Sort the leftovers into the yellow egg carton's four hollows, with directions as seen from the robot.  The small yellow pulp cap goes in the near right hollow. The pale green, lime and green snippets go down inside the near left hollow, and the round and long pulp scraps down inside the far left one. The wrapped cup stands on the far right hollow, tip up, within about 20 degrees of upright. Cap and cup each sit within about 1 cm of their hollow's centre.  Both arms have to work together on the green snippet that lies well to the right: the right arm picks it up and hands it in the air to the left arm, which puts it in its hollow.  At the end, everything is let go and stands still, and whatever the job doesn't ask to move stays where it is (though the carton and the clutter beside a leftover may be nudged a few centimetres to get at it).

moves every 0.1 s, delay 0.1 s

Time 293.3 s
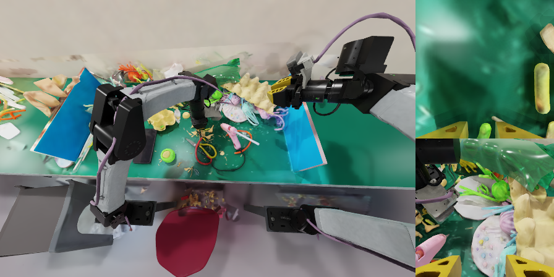C566 R550582328430549553560499580029 L486639331501600500523499403017

L500505499
L500505499
L500505499
L500504499499499501495
L500503500499499501495
L500503500499500501493
L499503501499500501494
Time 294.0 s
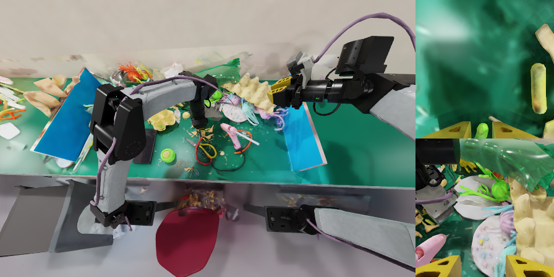C566 R550582328430549553560499580029 L487639331501600499523499403012

L499503501499500501495
L499502501499500501495
L499503501499500501495
L499503501
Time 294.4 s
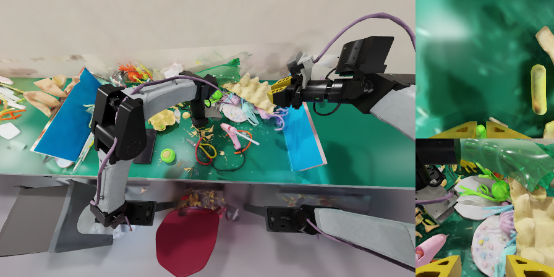C566 R550582328430549553560499580029 L487639331501600499523499403005

L499489501
L499475501500500501506
L499476501
L498477500
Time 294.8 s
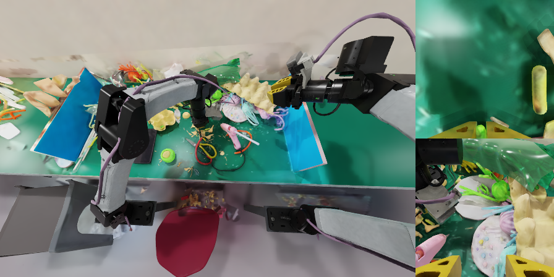C566 R550582328430549553560499580029 L487638331500600498523498403005

L497484498
L497486498
L498486500
L498486501
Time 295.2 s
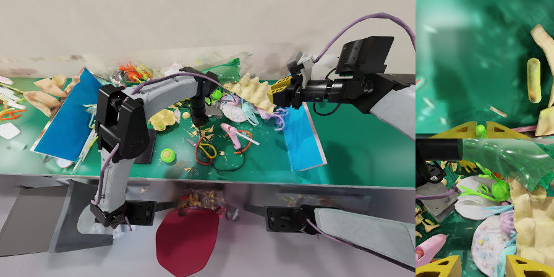C566 R550582328430549553560499580029 L487636331499600497523497403005

L499487501
L500488502
L501489502
L501489502502500498500
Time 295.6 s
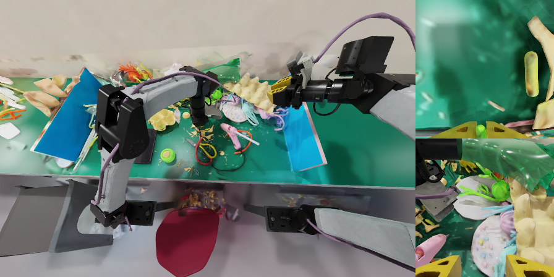C566 R550582328430549553560499580029 L486636330498600496523497403005

L501490502502500498500
L501492501
L502495501
hold
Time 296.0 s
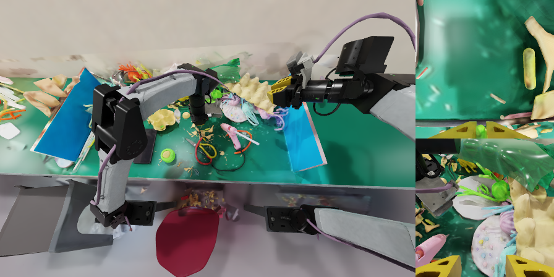C566 R550582328430549553560499580029 L487633331499600498523498403005

L500502500
L500502499
L500503499
L501502499
L500502499
L500502499
L500502500
L500502499
L500502499
L501502499
L500502499
L499493500
L499485500
L481476499500497500500
L465471497500494500500
